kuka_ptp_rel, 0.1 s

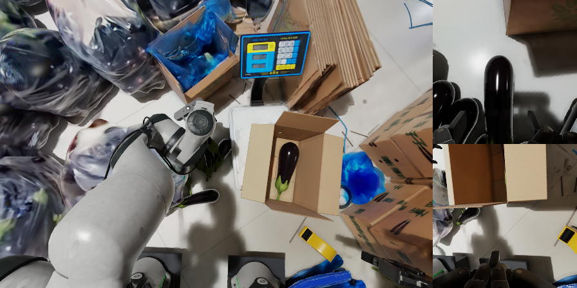R joints -2 -40 -53 -142 -6 97 -30, 214 -441 431, 10 49 -87, -19 -85 -50, 0. L joints -19 36 2 -116 18 160 -71, 604 34 141, 19 8 -98, 59 -81 4, 77. Camera 419 -36 927, 15 0 -99, 4 -100 1

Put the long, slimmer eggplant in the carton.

R: GRIP(0.3)
L: PTP_REL {A1 0.00, A2 1.36, A3 0.23, A4 0.68, A5 0.06, A6 0.68, A7 0.00}
L: GRIP(77.2)
